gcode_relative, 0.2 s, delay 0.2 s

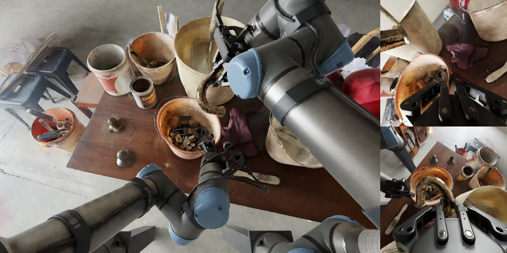R 531 -79 345, 5 45 -89, 94 28 20, 30. L 371 -92 169, 73 -15 -67, -58 -65 -48, 14. Camera 151 1 790, 43 -1 -90, 0 -100 0

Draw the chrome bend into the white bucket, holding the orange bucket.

T1 G91 G1 X-5.0 Y-55.5 Z63.1 A0.1 B-7.1 C-9.9 S0.3
T2 G91 G1 X0.0 Y0.0 Z0.0 A0.0 B0.0 C0.0 S0.0
